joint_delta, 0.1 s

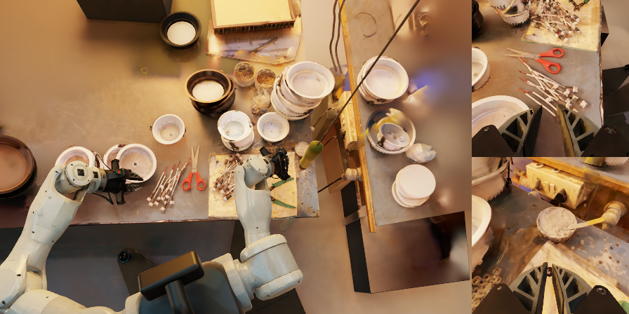R joints -94 -92 107 -102 40 27 -71, 330 -450 14, 18 -69 -70, -97 -26 1, 5. L joints 22 -44 -8 -85 -28 16 -63, 417 65 128, -11 -60 -79, -98 18 0, 17. Camera 5 -115 1377, 28 -12 -95, -39 -92 0

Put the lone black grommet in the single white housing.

R502482504469483521496497 L500500500500500500500501
